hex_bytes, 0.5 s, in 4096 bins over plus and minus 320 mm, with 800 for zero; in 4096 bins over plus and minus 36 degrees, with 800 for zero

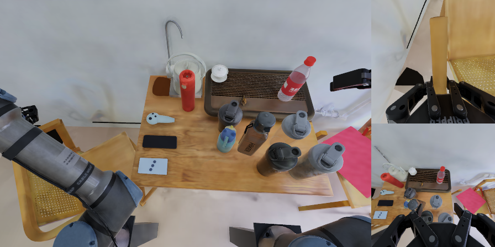R 368 347 271, 3 88 47, 100 -2 -3, 87. L -822 850 402, -8 100 -4, 47 0 -88, 35. Camera 769, -3 88 46, 100 4 0

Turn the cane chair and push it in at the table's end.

80080080080080080000683D84D7FB7FA7EE811FFF
